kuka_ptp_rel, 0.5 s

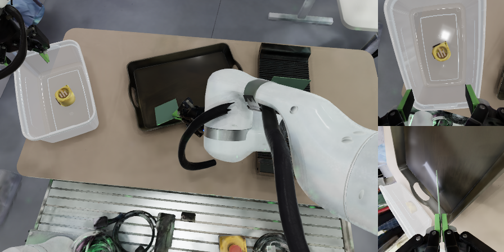R joints 30 14 19 -123 122 168 -31, 456 68 81, 35 70 -62, -48 -44 -76, 2. L joints -3 -10 9 -120 2 111 -20, 503 468 218, 0 0 -100, 45 -89 0, 83. Camera 149 2 762, 37 4 -93, 11 -99 0

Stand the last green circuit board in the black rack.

R: PTP_REL {A1 -1.16, A2 -2.97, A3 1.92, A4 -0.45, A5 -10.17, A6 1.26, A7 11.45}
R: GRIP(0.5)
L: GRIP(83.5)
